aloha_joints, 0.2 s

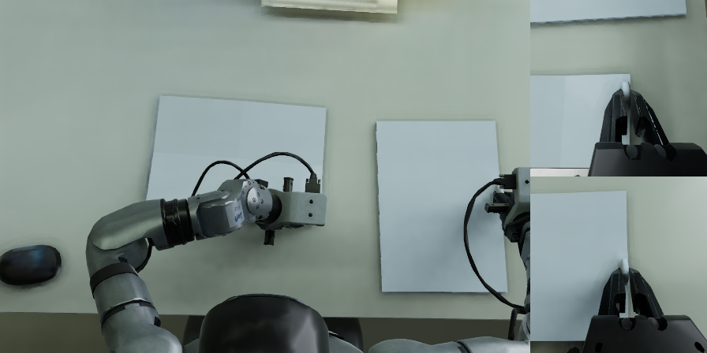R joints -28 -79 60 30 88 10 19, 260 -389 22, 57 2 -82, 2 -100 -1, 9. L joints -64 36 -70 -12 -37 52 -26, 215 -49 36, -5 -56 -83, -100 6 1, 9. Camera 109 11 992, 18 0 -98, 2 -100 0
[-1.114, 0.624, -1.228, -0.212, -0.645, 0.910, -0.459, 0.11, -0.482, -1.383, 1.056, 0.526, 1.543, 0.166, 0.325, 0.11]

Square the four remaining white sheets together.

[-1.114, 0.624, -1.228, -0.209, -0.645, 0.910, -0.459, 0.31, -0.482, -1.383, 1.056, 0.526, 1.543, 0.166, 0.325, 0.00]
